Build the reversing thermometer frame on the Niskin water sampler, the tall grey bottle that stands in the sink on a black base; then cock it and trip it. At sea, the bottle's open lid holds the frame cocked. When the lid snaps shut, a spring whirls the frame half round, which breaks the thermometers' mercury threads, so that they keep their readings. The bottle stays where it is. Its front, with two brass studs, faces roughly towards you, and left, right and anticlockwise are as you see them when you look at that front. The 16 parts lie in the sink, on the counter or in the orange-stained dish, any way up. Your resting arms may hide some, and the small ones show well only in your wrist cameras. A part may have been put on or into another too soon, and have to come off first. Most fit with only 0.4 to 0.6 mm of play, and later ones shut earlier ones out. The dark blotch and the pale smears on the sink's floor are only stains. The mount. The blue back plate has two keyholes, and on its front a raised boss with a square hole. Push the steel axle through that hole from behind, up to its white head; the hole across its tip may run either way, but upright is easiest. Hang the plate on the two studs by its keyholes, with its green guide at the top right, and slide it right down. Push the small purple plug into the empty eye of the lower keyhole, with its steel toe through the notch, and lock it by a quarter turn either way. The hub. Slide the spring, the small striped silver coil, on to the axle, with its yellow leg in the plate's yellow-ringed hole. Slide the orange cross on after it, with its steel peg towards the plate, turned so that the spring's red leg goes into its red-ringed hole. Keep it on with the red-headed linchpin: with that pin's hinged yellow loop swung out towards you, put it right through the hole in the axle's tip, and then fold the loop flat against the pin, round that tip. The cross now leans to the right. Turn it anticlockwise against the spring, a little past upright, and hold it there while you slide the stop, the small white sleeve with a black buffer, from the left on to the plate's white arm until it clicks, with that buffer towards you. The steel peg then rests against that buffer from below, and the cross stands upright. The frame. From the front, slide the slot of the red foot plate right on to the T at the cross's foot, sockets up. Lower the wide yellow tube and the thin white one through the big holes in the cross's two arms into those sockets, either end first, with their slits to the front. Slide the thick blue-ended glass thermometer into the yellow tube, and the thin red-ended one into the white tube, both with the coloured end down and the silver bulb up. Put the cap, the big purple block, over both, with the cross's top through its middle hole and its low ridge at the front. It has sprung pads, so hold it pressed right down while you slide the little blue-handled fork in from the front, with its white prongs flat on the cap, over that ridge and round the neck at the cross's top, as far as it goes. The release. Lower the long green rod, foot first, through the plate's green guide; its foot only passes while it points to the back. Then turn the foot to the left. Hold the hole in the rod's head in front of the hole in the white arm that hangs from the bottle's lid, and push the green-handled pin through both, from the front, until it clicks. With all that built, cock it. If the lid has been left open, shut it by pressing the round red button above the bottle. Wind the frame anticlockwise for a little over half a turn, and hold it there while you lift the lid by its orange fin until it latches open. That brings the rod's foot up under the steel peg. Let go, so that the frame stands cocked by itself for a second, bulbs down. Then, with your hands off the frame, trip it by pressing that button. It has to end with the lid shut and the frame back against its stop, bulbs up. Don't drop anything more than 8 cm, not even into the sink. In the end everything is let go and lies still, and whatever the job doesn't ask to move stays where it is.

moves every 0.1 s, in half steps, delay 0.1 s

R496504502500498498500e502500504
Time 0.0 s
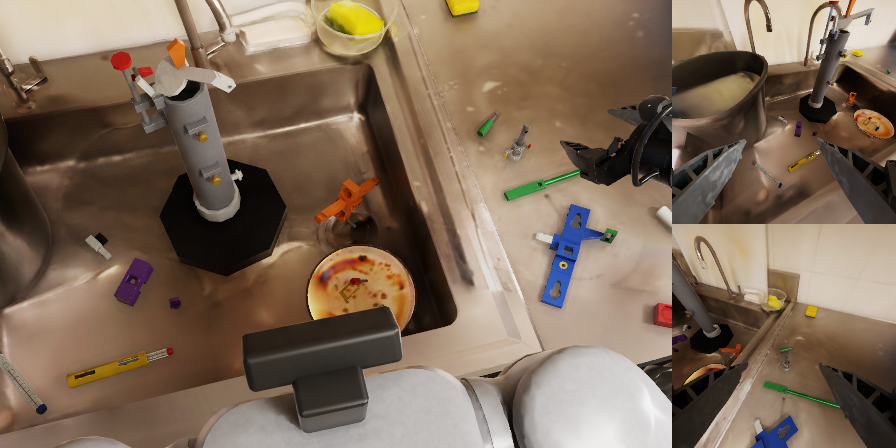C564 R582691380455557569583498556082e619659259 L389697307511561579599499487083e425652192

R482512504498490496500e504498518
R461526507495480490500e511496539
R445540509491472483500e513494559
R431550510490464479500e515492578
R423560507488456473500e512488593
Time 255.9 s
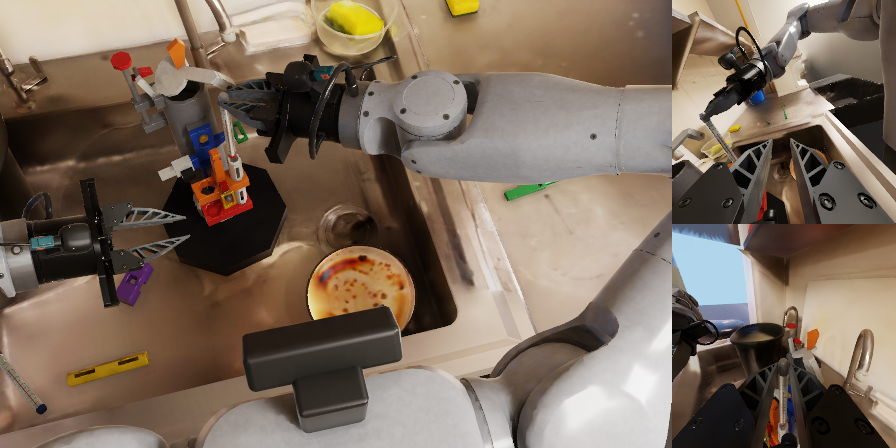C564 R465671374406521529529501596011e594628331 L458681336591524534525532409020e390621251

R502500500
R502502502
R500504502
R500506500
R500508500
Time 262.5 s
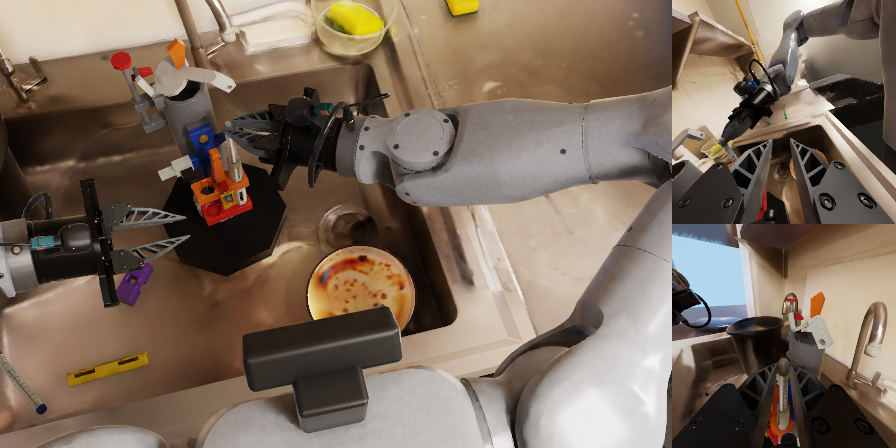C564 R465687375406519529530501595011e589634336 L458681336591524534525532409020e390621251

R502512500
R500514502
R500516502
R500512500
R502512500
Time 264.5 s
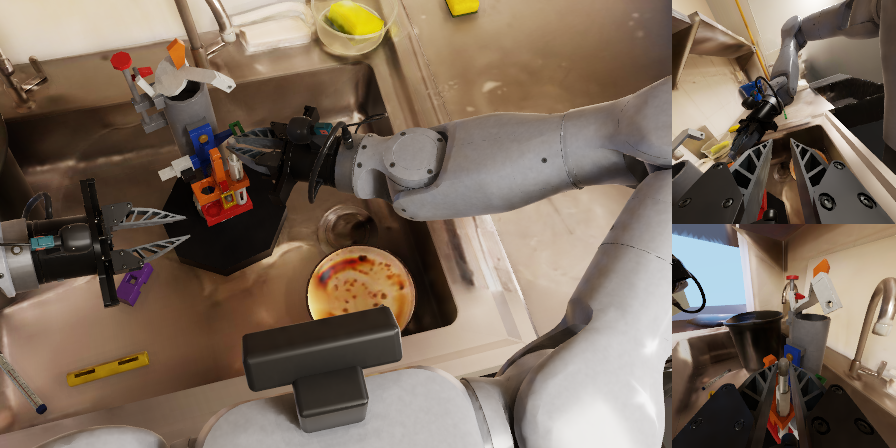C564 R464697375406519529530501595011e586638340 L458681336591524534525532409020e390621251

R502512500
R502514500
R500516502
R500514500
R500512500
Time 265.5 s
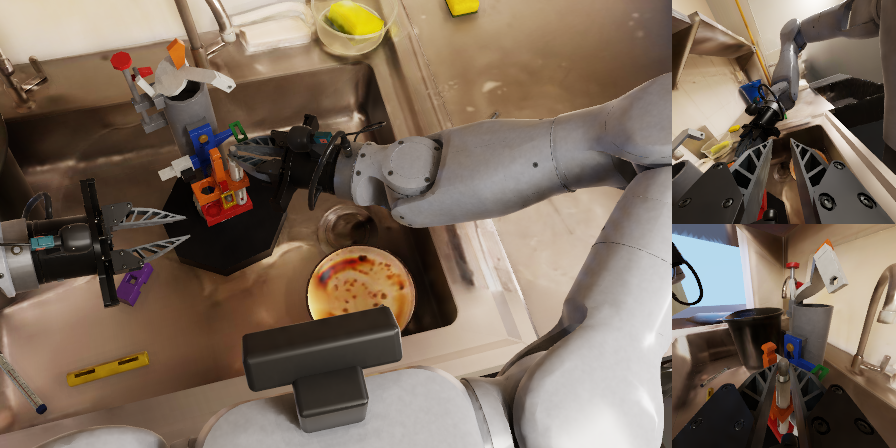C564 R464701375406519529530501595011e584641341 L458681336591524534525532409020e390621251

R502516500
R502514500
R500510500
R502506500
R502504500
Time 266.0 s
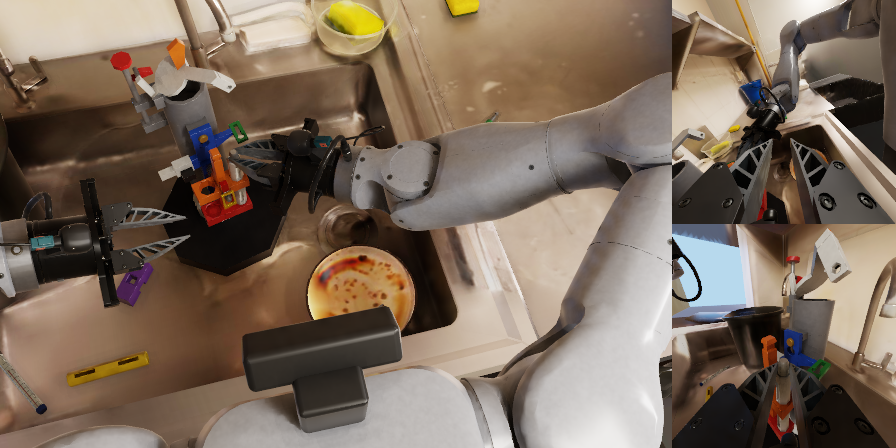C564 R464703375406519529530501595011e583642341 L458681336591524534525532409020e390621251

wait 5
R500502502500500500514
R500502502500500500510
R523494494500500500506
R546486484
R553466487
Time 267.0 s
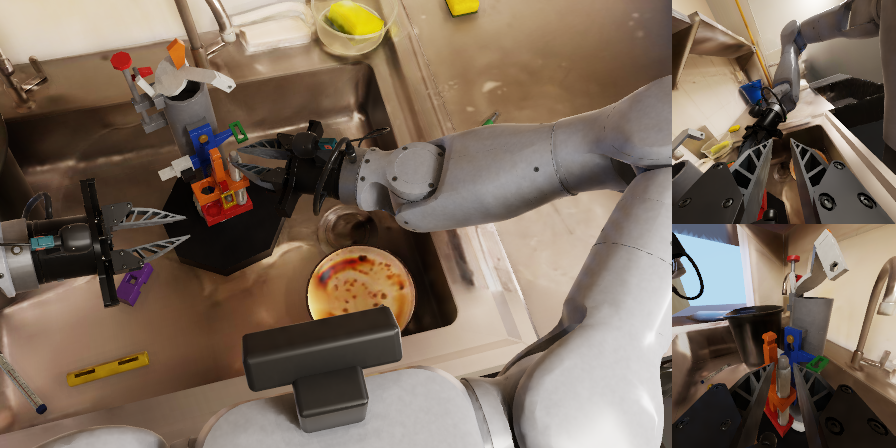C564 R469703373406519529530501595020e587641339 L458681336591524534525532409020e390621251

R549448488
R526426496
R510414501
R500440502
R498472502
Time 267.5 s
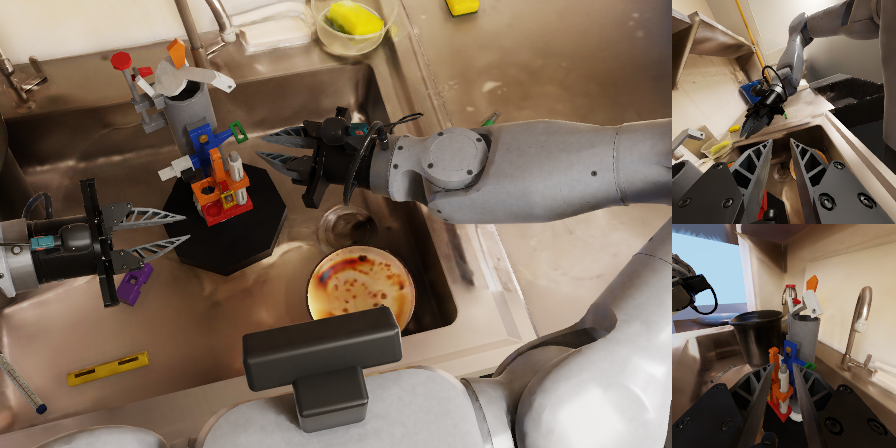C564 R475689372406519530530501595020e597636331 L458681336591524534525532409020e390621251

R498494500
R498494498
R498494498
R498496500
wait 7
L496504502498498502500e500498502
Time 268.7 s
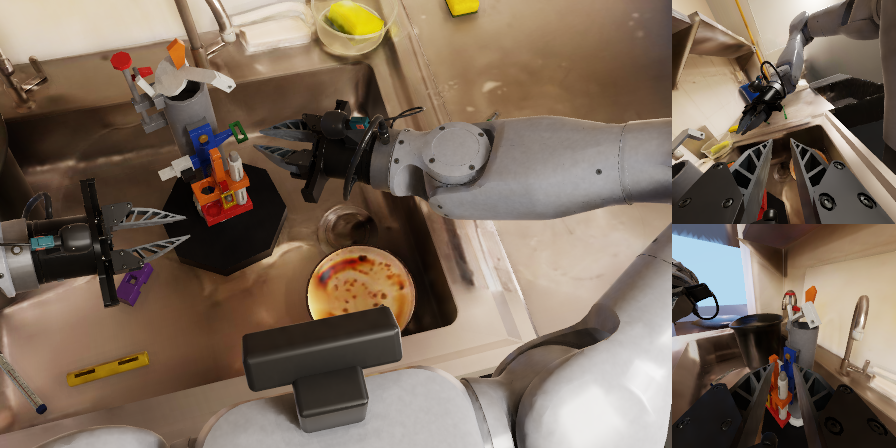C564 R475689372406519529530501595020e597635330 L458681336591524534525532409020e390621252

L487518507496496504500e499498508
L473536514494494503500e498498520
L458554518491492507500e497500530
L446572519489490509500e499502536
L438586517485488511500e498504542
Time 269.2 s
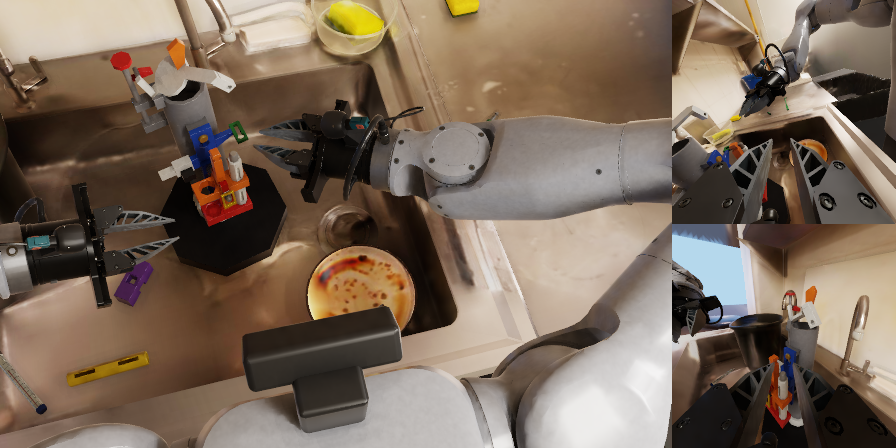C564 R475689372406519529530501595020e597635330 L450691340588530537529527408020e390622256

L431604510483488515500e498508548
L427612504483488515500e497514554
L424620495481490516500e497522558
L423628485478492518500e497530560
L426628478481494516500e499536560
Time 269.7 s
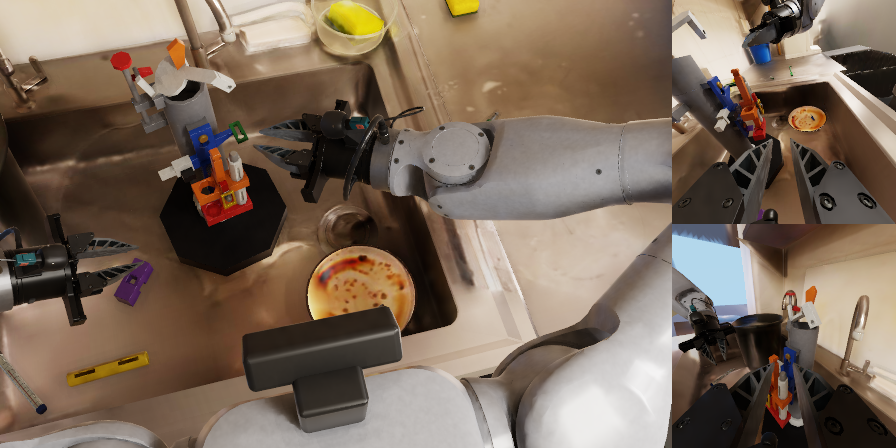C564 R475689372406519529530501595020e597635330 L432719340579547540536517408020e389626269

L431628466481496516500e499544558
L438628456481500516500e499550554
L444620451481502514500e502554548
L450612448481502514500e502556542
L458602446483502513500e503554534
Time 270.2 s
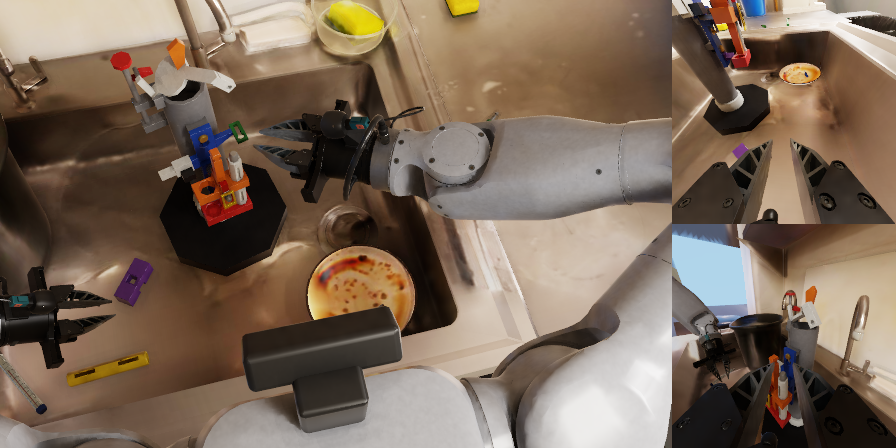C564 R475689372406519529530501595020e597635330 L416750330571563532535507407020e389638281

L466588449487504509500e504552528
L474576452489506507500e504548522
L482560458489504507500e505538516
L487544469494504505500e503528510
L493526483e501518506
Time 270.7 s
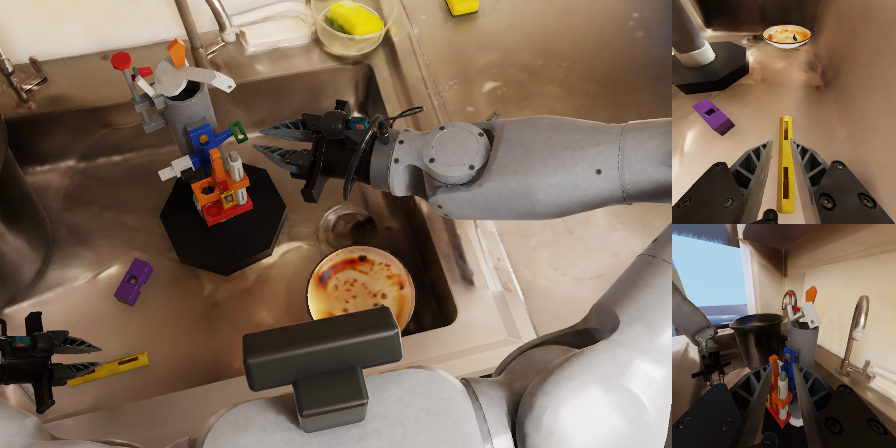C564 R475689372406519529530501595020e597635330 L410767319567570523532501405020e390648286

L499510494e502508504
hold
hold
hold
hold
L506510505498500500515
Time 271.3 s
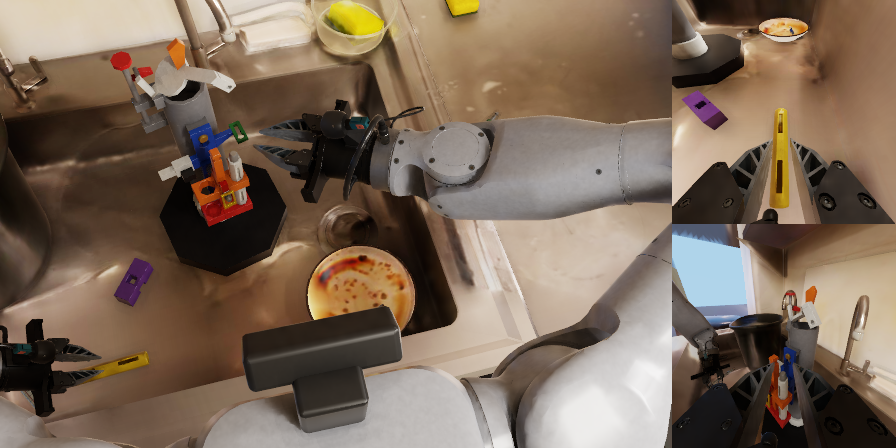C564 R475689372406519529530501595020e597635330 L409768318567570523532501405020e390650287

L513518507496502500515
L519522510496504500508
L517520508e493518483
L518520506e488518473
L517516512
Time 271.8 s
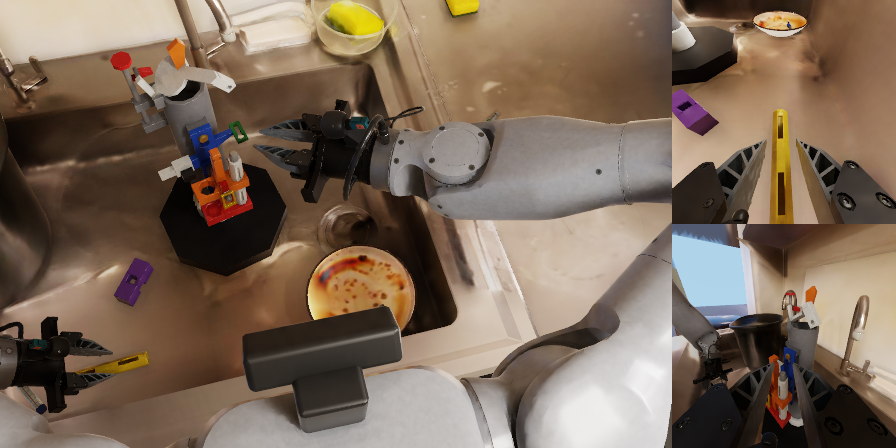C564 R475689372406519529530501595020e597635330 L413773320568571520530499405034e391654288

L518518506
L514518503
L512514503e497512488
L510510503e494510481
L506504505
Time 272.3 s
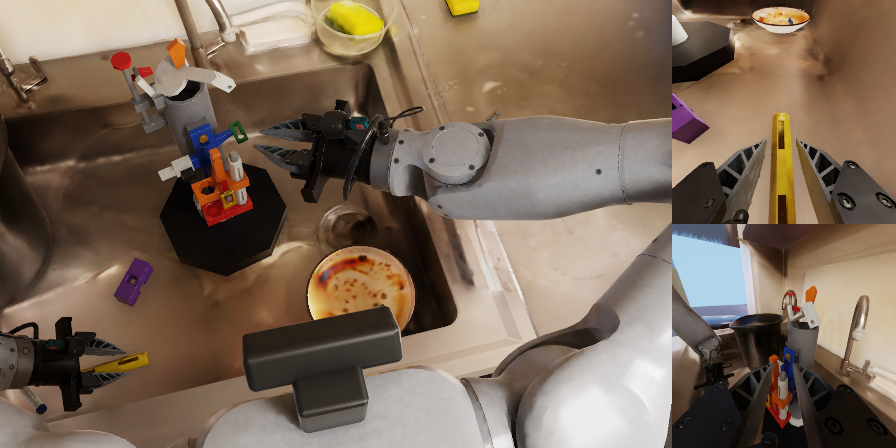C564 R475689372406519529530501595020e597635330 L417777321568571520530499405034e390657287

L502502500500500500465
L500502500500500502465
L498500500500500502479
L498500500500498500479
L498502500500498500479
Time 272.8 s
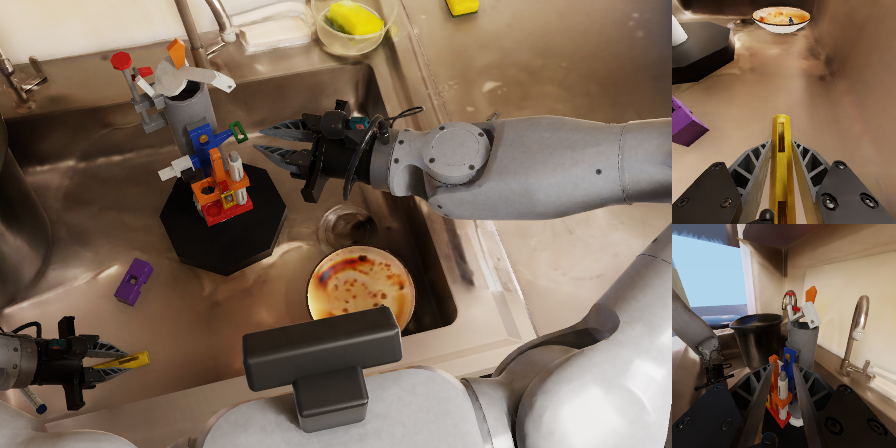C564 R475689372406519529530501595020e597635330 L417777321567571520530499404022e390657285

L498488498
L496474498
L492454499
L490444499e480462448
L494462503e486478459
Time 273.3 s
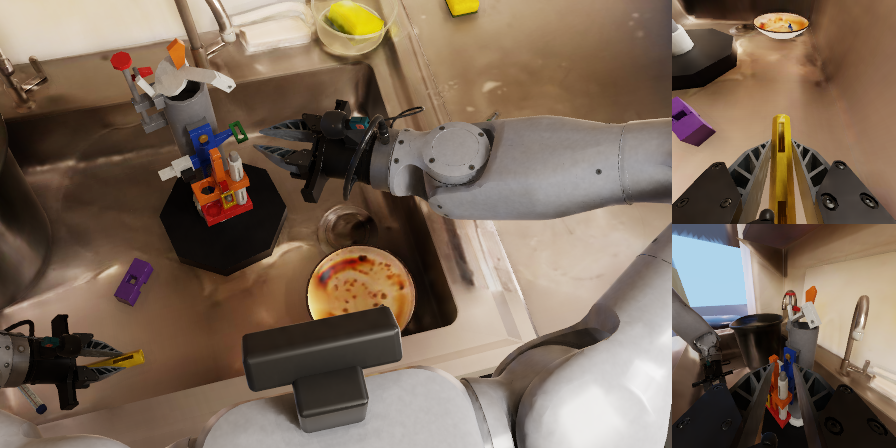C564 R475689372406519529530501595020e597635330 L416770320567572519529498404022e388653282

L499484508
L502496502
hold
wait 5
L507498507e500498502
L528490523508504503490e500492500
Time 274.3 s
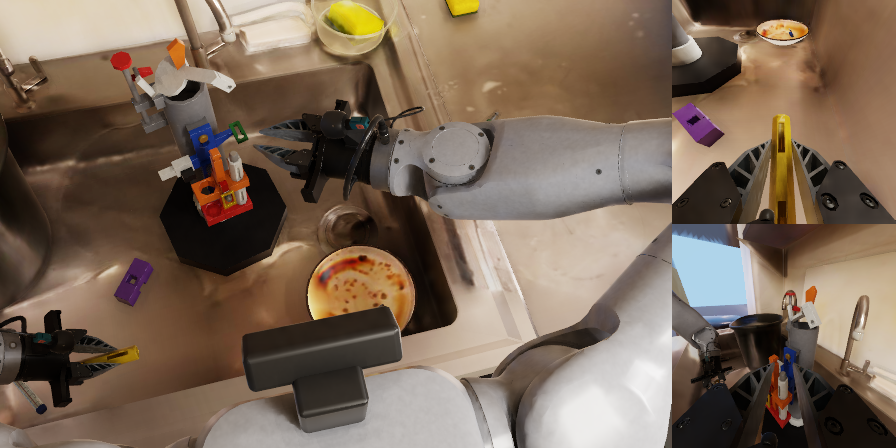C564 R475689372406519529530501595020e597635330 L416768321567571521530499405022e386649277

L558476545518508506490e500482500
L587456568528510506490e500474498
L607434584540514507490e501470494
L626406595552518506490e501468492
L640378596562520505490e501464490
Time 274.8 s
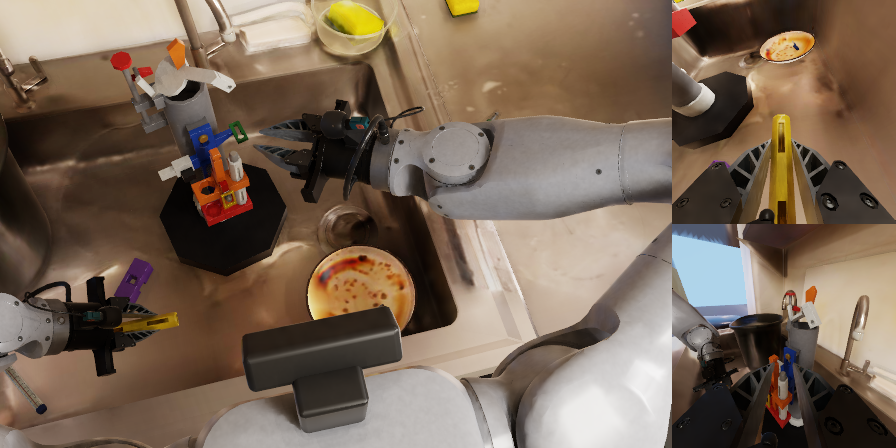C564 R475689372406519529530501595020e597635330 L437756338564569534519529406022e386644276

L647350587568522504490e501464488
L649328567572522500490e501466484
L641318544573522496490e501468484
L623330517565520496490e501474486
L594362500551514494490e501480488
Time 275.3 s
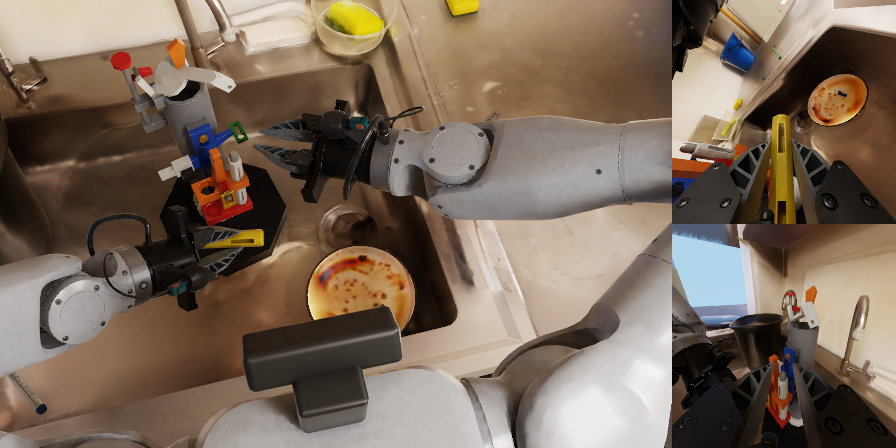C564 R475689372406519529530501595020e597635330 L474711354572537558503582444022e387636273

L559414495531510495490e501490494
L522466496510504497490e500496498
L504492500
hold
hold
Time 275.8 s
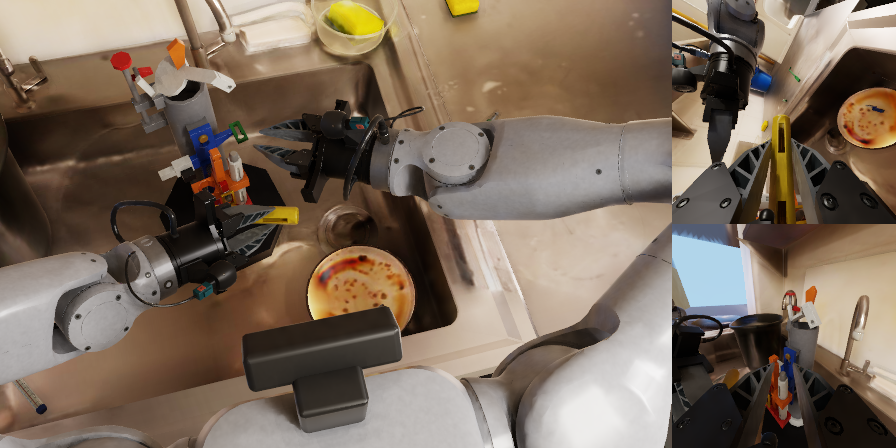C564 R475689372406519529530501595020e598635330 L480704353575531559502587451022e387634272

hold
R520508480506492495515
R542518459513486491515
R534514475508492495508
R534512475508494495500
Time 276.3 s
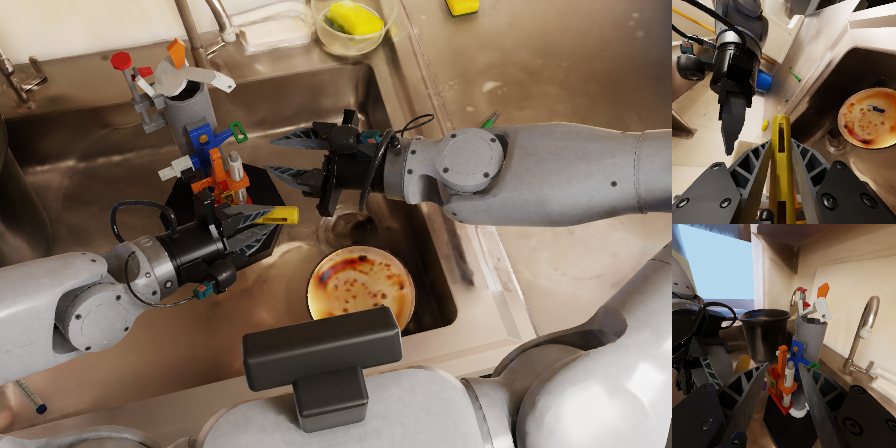C564 R480691367405521524524494597034e602636325 L480704353575531559503587451022e387634272

R544516458515486491500
R545516462511488491500
R541512469511492493500
R535510469510490495500
R532510475508492497500
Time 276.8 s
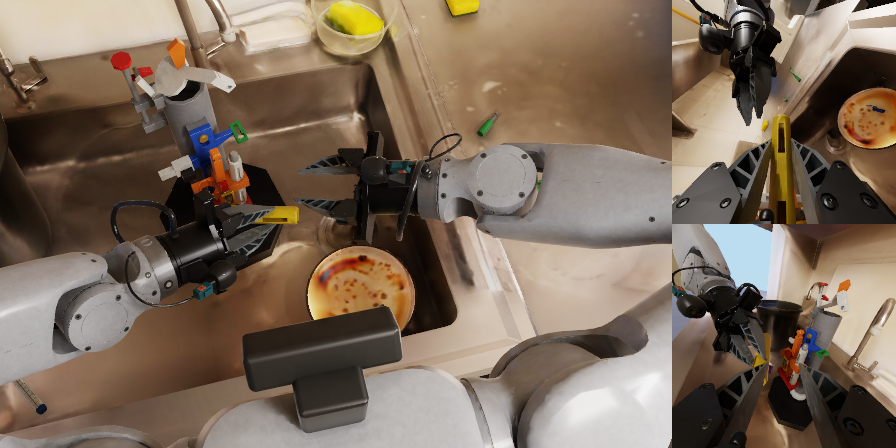C564 R489696356405527515511482598034e610639316 L480704353575531559503587451022e387634272

R526506482508494497500
R519504484506496497500
R507506489504496496500
R497508490
R493510489502496498500
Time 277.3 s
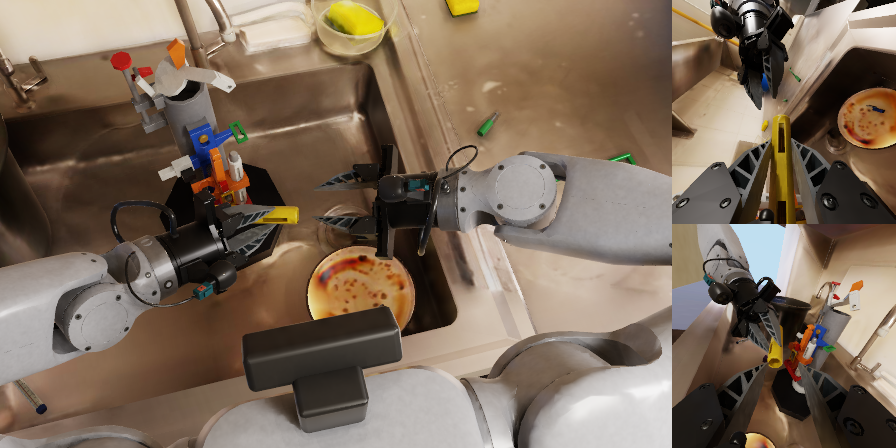C564 R493698353405529513506477597034e613642311 L480704353575531559503587451022e387634272

R493510489
R493510493504498498500
R493510493
R493508491502496498500
R495506492
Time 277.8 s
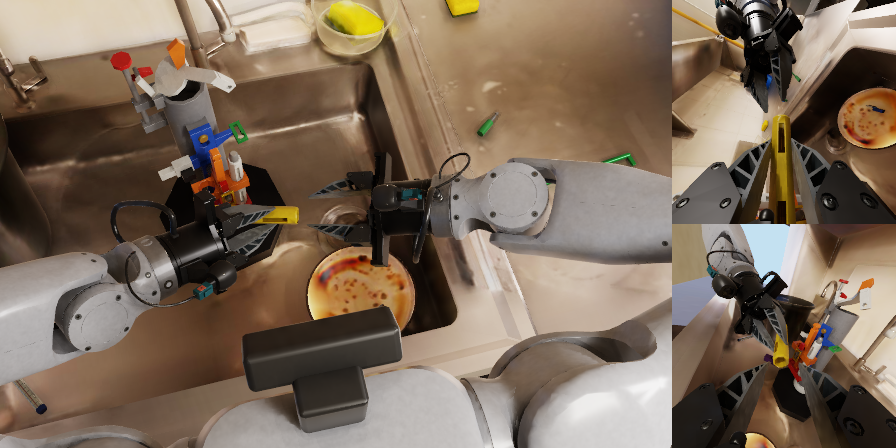C564 R491700351405530511503475597034e612641314 L480704353575531559503587451022e387634272

R498502498
hold
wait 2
R492504501
R484508503504500500500
R484510503
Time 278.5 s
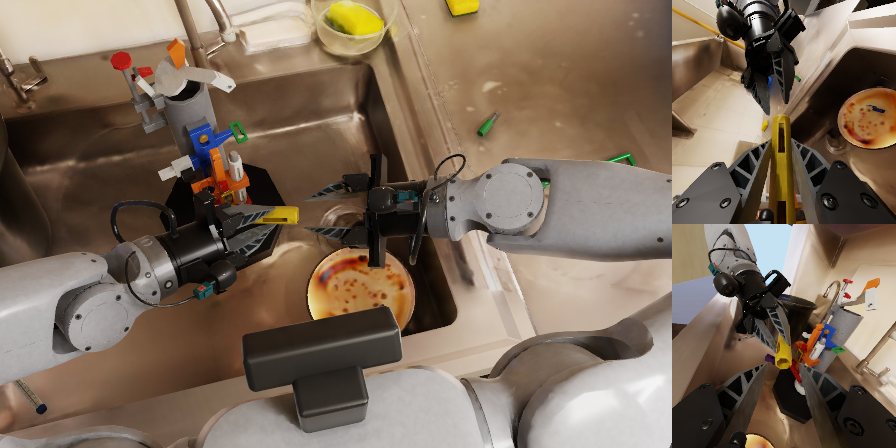C564 R489701351405530511503473596034e610640316 L480704353575531559503587451022e387634272

R486510499
R490506501
R492504501
R490504501
R490504501
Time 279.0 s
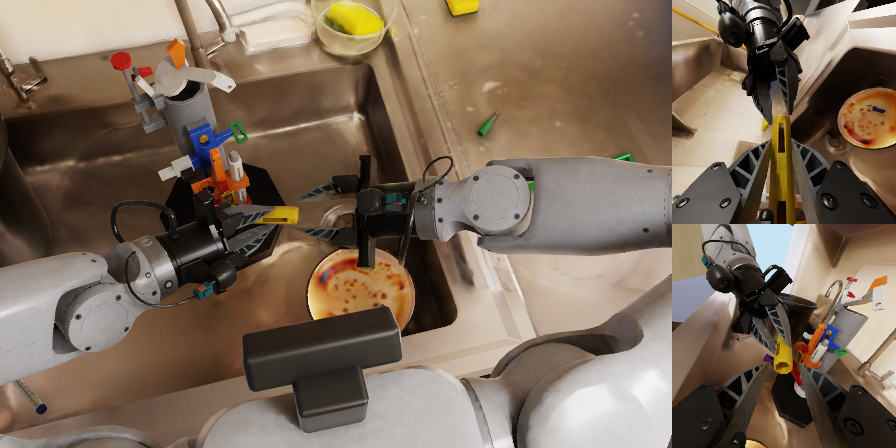C564 R487702352405530511503472596034e607638320 L480704353575531559503587451022e387634272

R492504499
R494502501
R496502500500500500466
R498500500500500500466
R500500500500500500479
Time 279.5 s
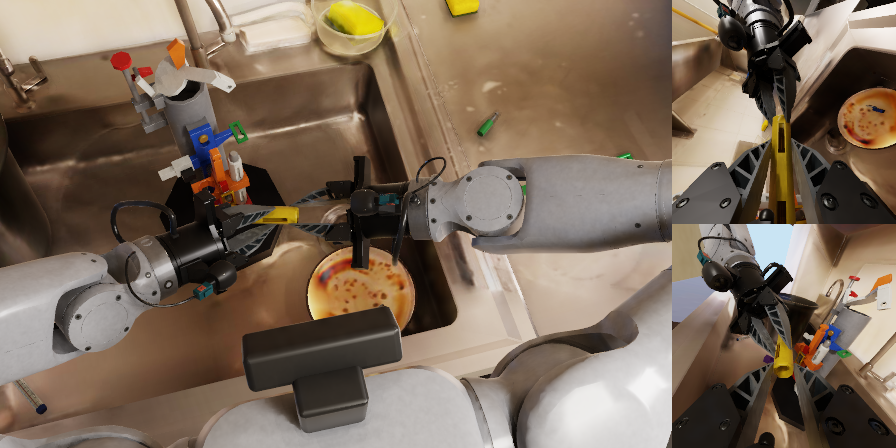C564 R485703352405530511502473596022e606638322 L480704353575531559503587451022e387634272

R500500500500500500479
R500500500500500500479
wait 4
L500500500500500500514
L500500500500500500509
L500500500500500500506
hold
hold
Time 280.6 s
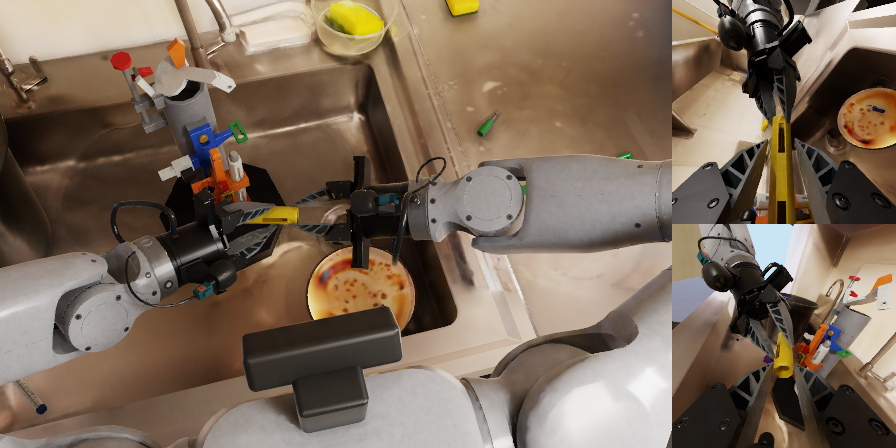C564 R485703352405530511502473596022e606638322 L480704353575531559503587451031e387635270

hold
L491496493
L481492486
L477488484
L477488486
L477488486
L479488486
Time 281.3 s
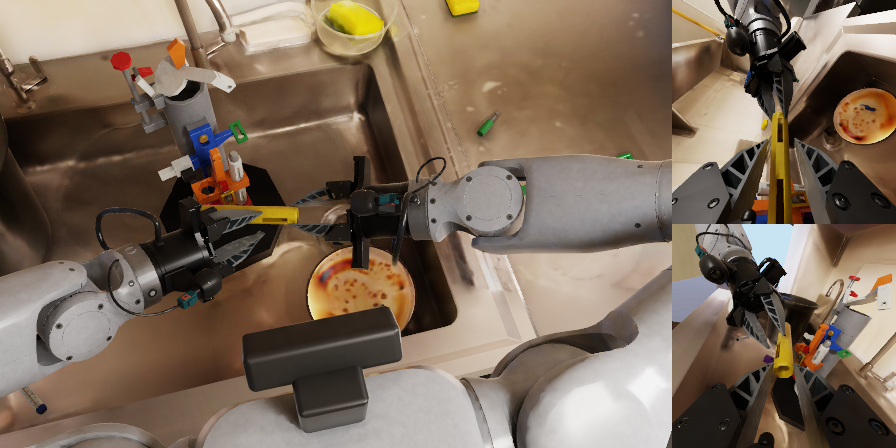C564 R485703352405530511502473596022e606638322 L475702349575532559502587450031e386635261

L455464488
L429440488
L414416495e534382455
L396412499506498503500e549358462
L393424503503496508500
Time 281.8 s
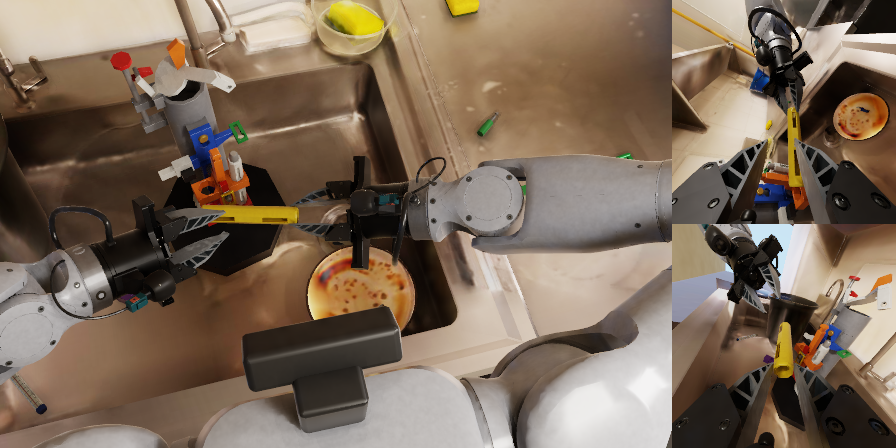C564 R485703352405530511502473596022e606638322 L460689345576529558504587451031e389626248

L408432498501498506500
L412432496
L412432498
L412432496
L412432496
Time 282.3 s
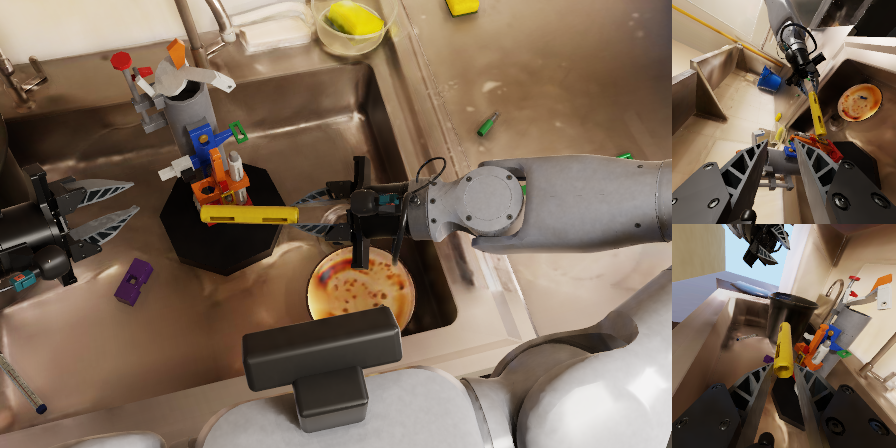C564 R485703352405530511502473596022e606638322 L439671344576530558503587451031e398610240

L414434497
L416434497
L452446500e466580451
L480468502506500499500e484542479
L496490502
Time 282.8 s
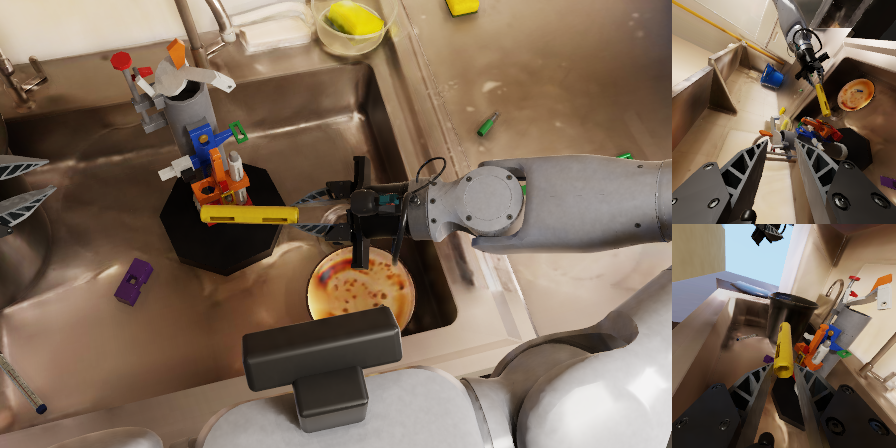C564 R485703352405530511502473596022e606638322 L424659343575531559502587451031e397617232

hold
hold
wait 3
R490490503507492489490
R478480504514486475490
R469468505519482471490
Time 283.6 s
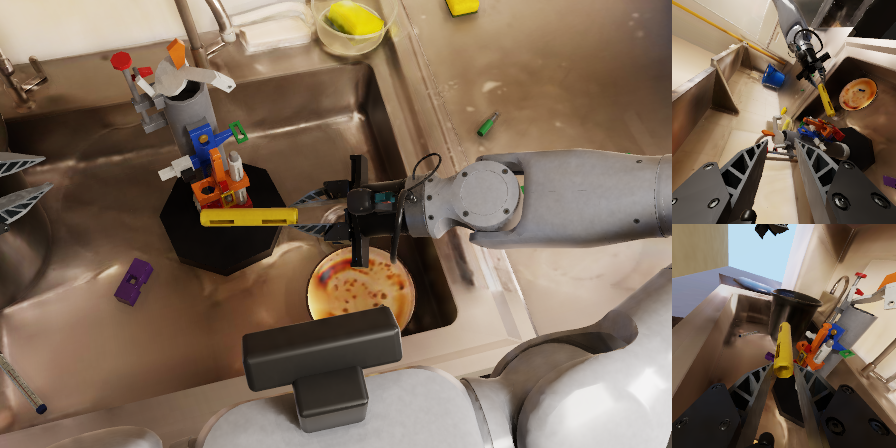C564 R484702352408538508496469595022e603634323 L424659343575531559502587451031e397618232

R468468501519480471490
R470470503519480471490
R470472503519482471490
R470472503519482469490
R470472503519480469490
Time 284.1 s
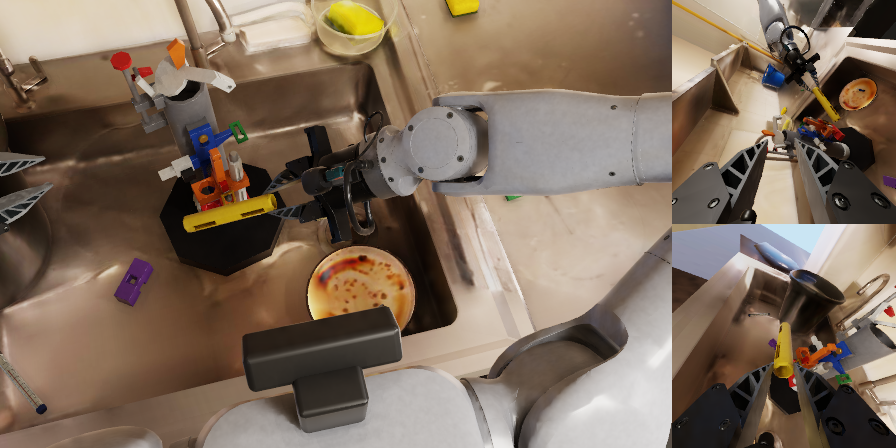C564 R476695353422563501468460586022e590618327 L424659343575531559502587451031e397618232

R467472505519480471490
R470474503519482471490
R470474503519482469490
R468474503519482469490
R468474503519482471490
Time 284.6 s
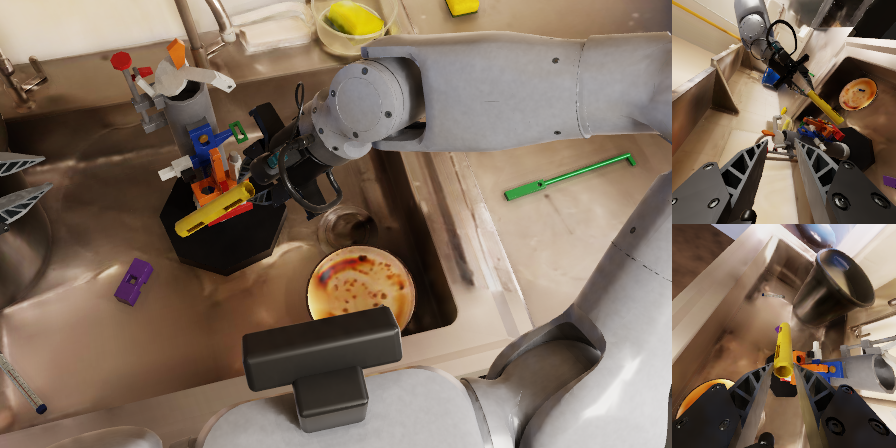C564 R470689354440580500447459574022e575606328 L424659343575531559502587451031e397618232

R468474501517482471490
R469476505519482469490
R467476509519482469490
R469480513519482469490
R470482520519482471490
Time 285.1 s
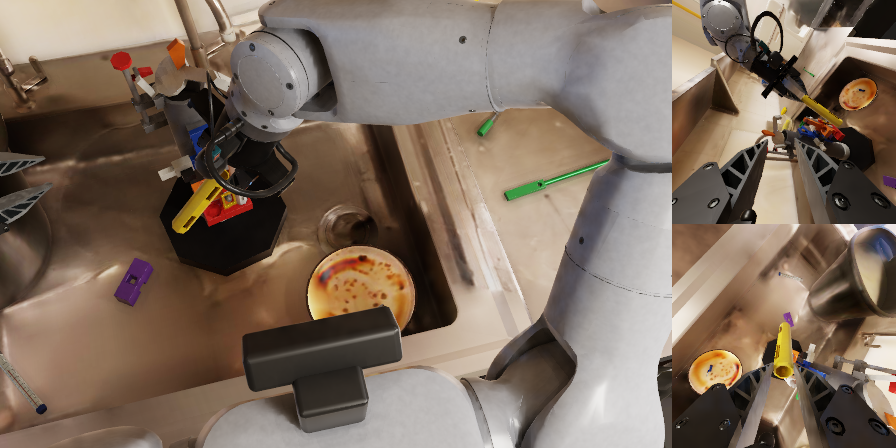C564 R463683356465594506424468557022e553597325 L424659343575531559502587451031e397618232

R474488524519482471490
R477490528519482469490
R481496531517482469490
R483500533517484471490
R487504533517484471490
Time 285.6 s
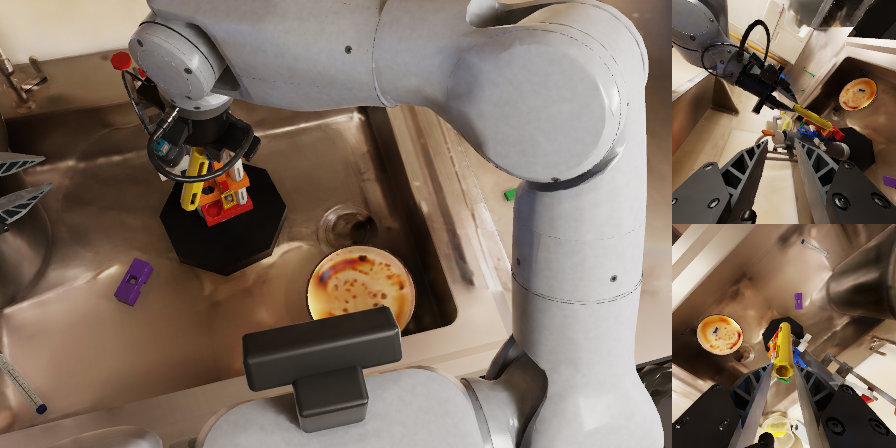C564 R459681363487598516411481541022e535596322 L424659343575531559502587451031e397618232

R487504529514486473490
R490504519510490481490
R493512511507494489490
R497516508505496492490
R499516506503496494490
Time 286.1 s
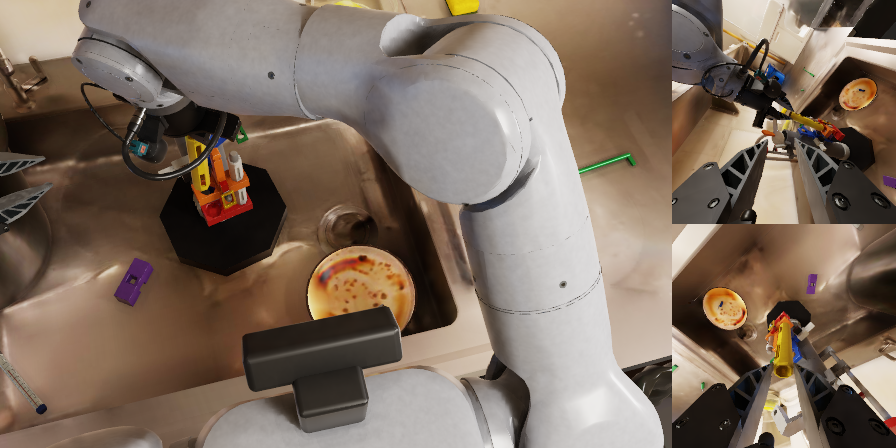C564 R457683368500597524406492532022e523599320 L424659343575531559502587451031e397618232

R499512506503496494490
R499512506503498494490
R500512504503498494490e495512512
R502512504503498494490e497514514
R498510500
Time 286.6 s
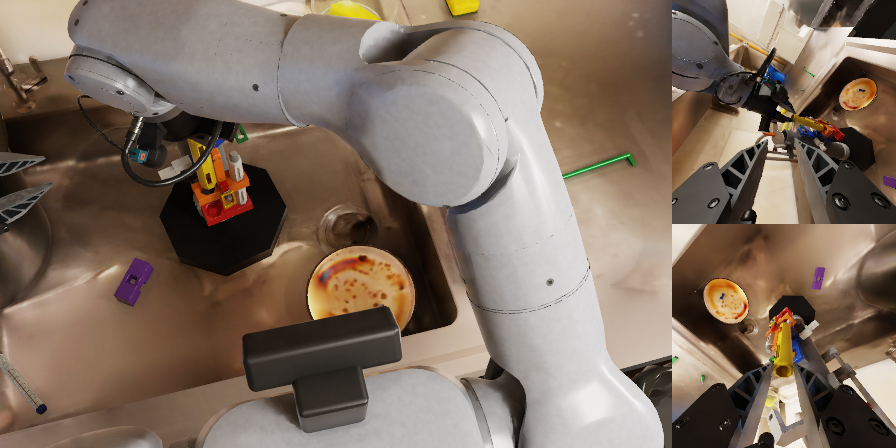C564 R457686369504596526405496529022e521601321 L424659343575531559502587451031e397618232

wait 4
R500500500
R498502500
R496504498500498500490
R496504498
hold
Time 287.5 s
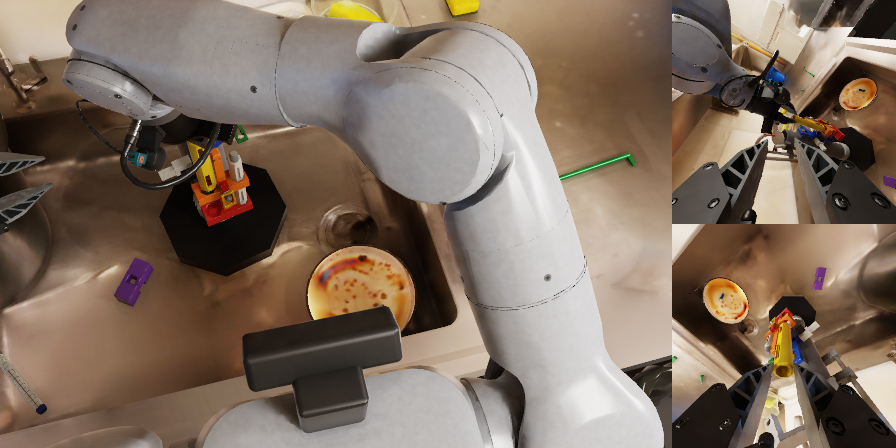C564 R456687369504596526404496529022e521602322 L424659343575531559502587451031e397618232

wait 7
R500502500
R500504500
R500506500
R502506500e507506513
R502506500e509508513
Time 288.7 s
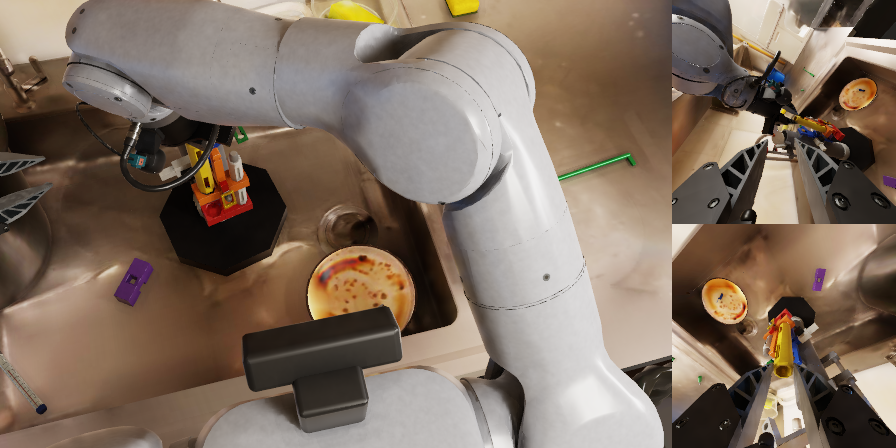C564 R456687369504596527404496528022e521603323 L424659343575531559502587451031e397618232

R500508498
R502510498
R502512500
R502512502
R502510500
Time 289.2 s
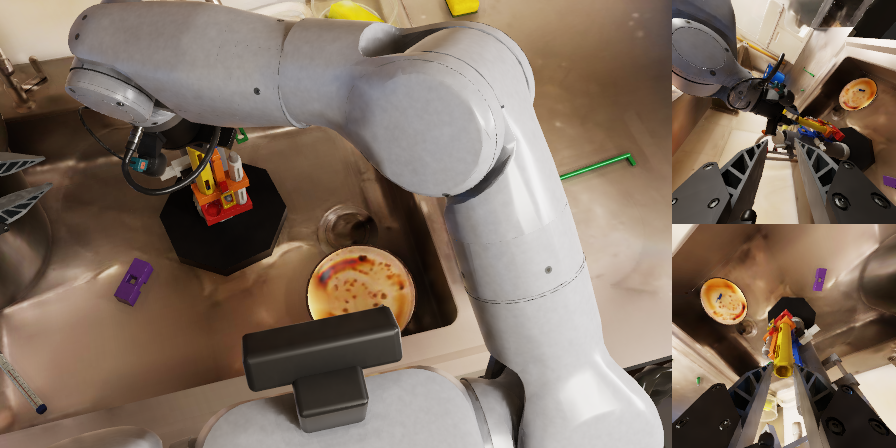C564 R456689369504597526404496528022e521604324 L424659343575531559503587451031e397618232

R502510500
R500512502
R500514502e505510514
R502510500e507510515
R502510500
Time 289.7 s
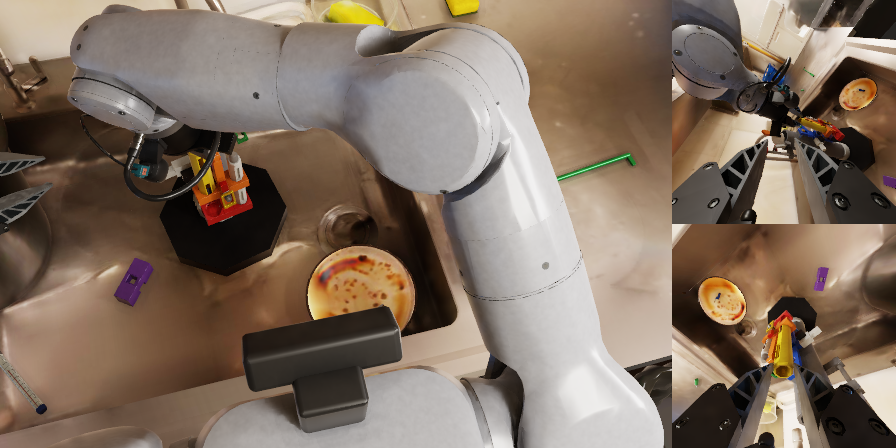C564 R455692369504596526404496528022e521606326 L424659343575531559503587451031e397618232

R502510500
R500512500
R502510500
R502510500
R502512502
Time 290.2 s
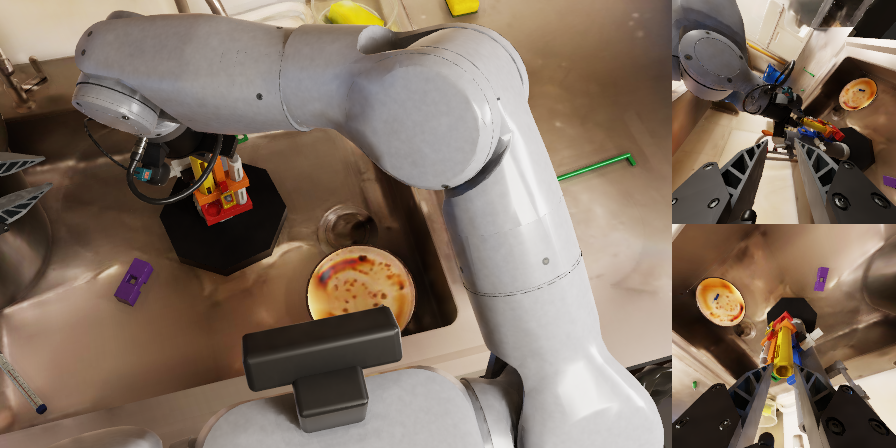C564 R455695369504596526404496528022e521607327 L424659343575531559503587451031e397618232

R500514502
R500510500e507510513
R502510500e507510513
R502510500
R502512500
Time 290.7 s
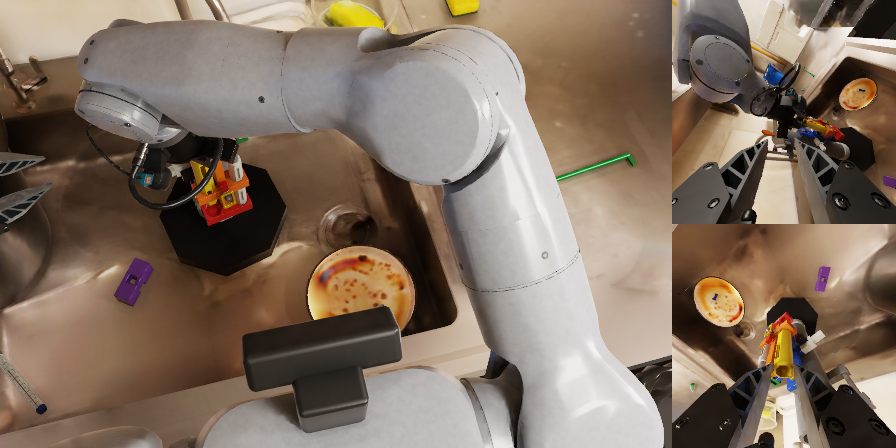C564 R455697369504596526404496528022e521609329 L424659343575531559503587451031e397618232

R502510500
R502510502
R500512502
R500514500
R500510500e505510510
